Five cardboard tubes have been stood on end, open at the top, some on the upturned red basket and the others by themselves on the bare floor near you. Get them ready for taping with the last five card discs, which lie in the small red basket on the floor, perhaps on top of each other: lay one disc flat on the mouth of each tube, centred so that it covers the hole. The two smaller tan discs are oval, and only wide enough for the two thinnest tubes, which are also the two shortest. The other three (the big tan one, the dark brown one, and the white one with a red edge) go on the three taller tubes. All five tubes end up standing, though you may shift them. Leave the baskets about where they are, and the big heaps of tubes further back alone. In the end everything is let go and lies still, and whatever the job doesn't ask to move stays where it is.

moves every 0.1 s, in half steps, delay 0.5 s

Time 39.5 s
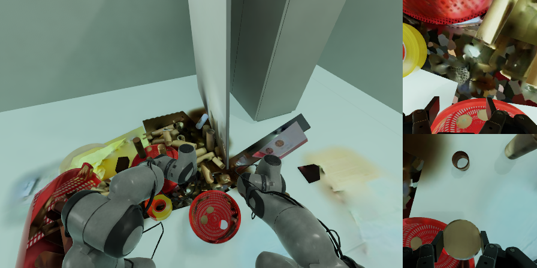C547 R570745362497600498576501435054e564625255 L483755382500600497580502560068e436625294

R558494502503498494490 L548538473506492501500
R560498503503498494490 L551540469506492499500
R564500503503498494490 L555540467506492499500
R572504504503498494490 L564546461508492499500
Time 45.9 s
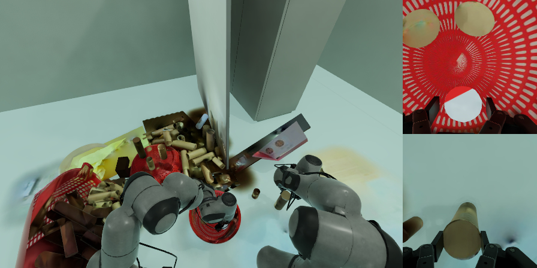C547 R621757371500600500577501436054e582623282 L531794344500600500567499574068e459642315

L494498497498500502460
L494498497498500502460
L494498497
L494498497
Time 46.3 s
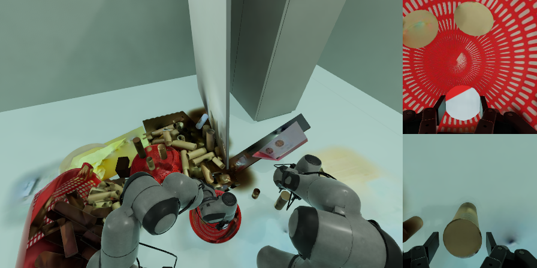C547 R621757372500600500577500436069e582623282 L531794344501600501568499574051e459641315

L495498495
L495498495
L494498497
L494498497
L494498497
L495498495
L496498497
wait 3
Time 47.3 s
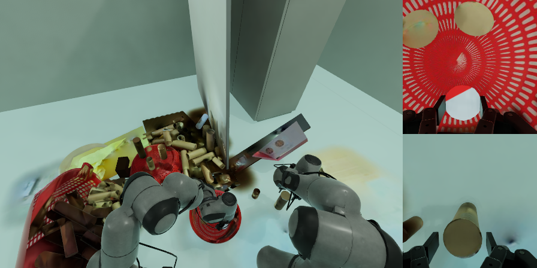C547 R621757372500600500577500436069e582623282 L531794344500600501567499574051e459641315

hold
R482488497 L488478512
R466478497 L476458525
R444472494500494500500 L462440541
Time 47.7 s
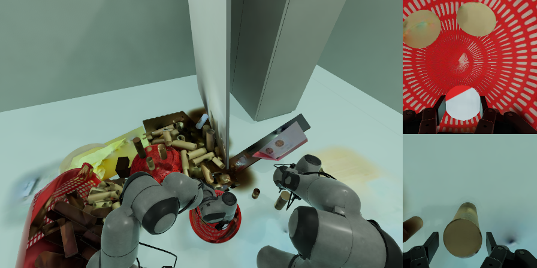C547 R621757372500600500577500436069e582623282 L531794343500600500567500574051e459641315

R429468490500490500500 L450428553
R417468486500486502500 L442422554
R430474484500490502500 L450438539
R430480480500488502500 L448442537
